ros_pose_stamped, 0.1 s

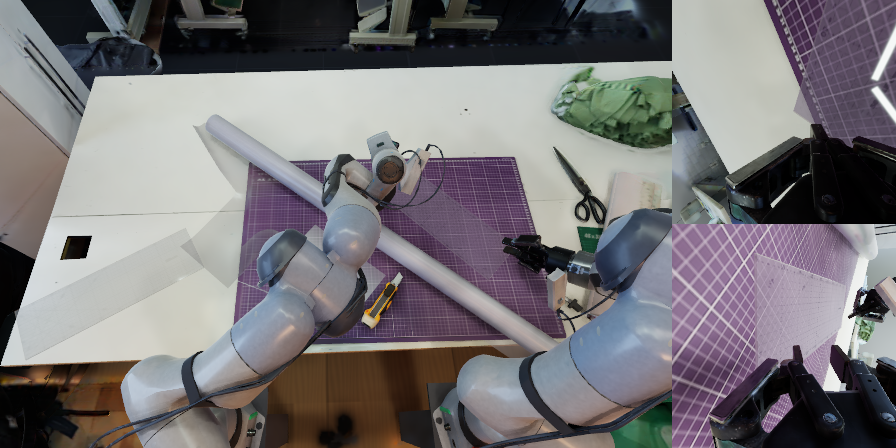R 425 -468 62, 57 66 -49, 32 38 87, 36. L 755 -154 38, 65 -12 -75, -66 40 -64, 0. Camera 8 32 1056, 45 -1 -89, -3 -100 0
right_pose: {position: {x: 0.4254, y: -0.4684, z: 0.0623}, orientation: {x: 0.300, y: 0.810, z: 0.471, w: 0.176}}
right_gripper: {position: 0.0356}
left_pose: {position: {x: 0.7553, y: -0.1543, z: 0.0381}, orientation: {x: -0.495, y: 0.794, z: -0.239, w: 0.260}}
left_gripper: {position: 0.0002}

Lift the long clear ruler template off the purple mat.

right_pose: {position: {x: 0.4253, y: -0.4688, z: 0.0623}, orientation: {x: 0.300, y: 0.811, z: 0.471, w: 0.176}}
right_gripper: {position: 0.0363}
left_pose: {position: {x: 0.7572, y: -0.1619, z: 0.0270}, orientation: {x: -0.498, y: 0.791, z: -0.245, w: 0.258}}
left_gripper: {position: 0.0000}
